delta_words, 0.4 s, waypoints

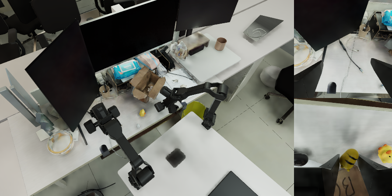R 101 1184 757, -46 87 17, -74 -26 -62, 28. L -262 930 527, -45 66 60, 80 -2 61, 85. Camera 1230, 0 82 57, 100 0 0

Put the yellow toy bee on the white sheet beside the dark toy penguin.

R left 18 down 16 away 4 tipnear 4 tipright 11 close 6 L right 0
